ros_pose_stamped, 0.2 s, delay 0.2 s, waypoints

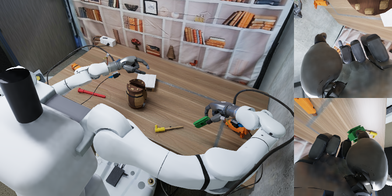R 414 -445 193, -11 14 -99, -96 -29 6, 19, tips -58 -150 230, -58 -181 230, -28 -136 138, -7 -141 132, 7 -152 120. L 526 -36 268, 3 -89 -45, 98 10 -14, 45, tips -69 140 222, -70 197 222, -32 148 126, -15 158 120, 5 162 111. Camera -231 -439 965, 60 31 -73, 46 -89 0
right_pose: {position: {x: 0.4143, y: -0.4448, z: 0.1926}, orientation: {x: -0.798, y: 0.597, z: 0.083, w: 0.023}}
right_gripper: {position: 0.0194}
right_thumb: {thumb_x: -0.0577, thumb_y: -0.1498, thumb_z: 0.2298}
right_index: {index_x: -0.0577, index_y: -0.1808, index_z: 0.2300}
right_middle: {middle_x: -0.0282, middle_y: -0.1362, middle_z: 0.1376}
right_ring: {ring_x: -0.0068, ring_y: -0.1410, ring_z: 0.1325}
right_little: {little_x: 0.0069, little_y: -0.1521, little_z: 0.1204}
left_pose: {position: {x: 0.5264, y: -0.0356, z: 0.2678}, orientation: {x: 0.541, y: 0.656, z: -0.394, w: 0.348}}
left_gripper: {position: 0.0454}
left_thumb: {thumb_x: -0.0689, thumb_y: 0.1395, thumb_z: 0.2218}
left_index: {index_x: -0.0696, index_y: 0.1974, index_z: 0.2221}
left_middle: {middle_x: -0.0318, middle_y: 0.1485, middle_z: 0.1255}
left_ring: {ring_x: -0.0152, ring_y: 0.1576, ring_z: 0.1202}
left_little: {little_x: 0.0046, little_y: 0.1618, little_z: 0.1111}

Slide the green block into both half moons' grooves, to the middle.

right_pose: {position: {x: 0.4276, y: -0.4245, z: 0.2039}, orientation: {x: -0.784, y: 0.607, z: 0.123, w: 0.039}}
right_gripper: {position: 0.0000}
right_thumb: {thumb_x: -0.0577, thumb_y: -0.1497, thumb_z: 0.2299}
right_index: {index_x: -0.0576, index_y: -0.1807, index_z: 0.2300}
left_pose: {position: {x: 0.5276, y: -0.0458, z: 0.2734}, orientation: {x: 0.519, y: 0.653, z: -0.418, w: 0.359}}
left_gripper: {position: 0.0442}
left_middle: {middle_x: -0.0318, middle_y: 0.1484, middle_z: 0.1256}
left_little: {little_x: 0.0046, little_y: 0.1618, little_z: 0.1110}
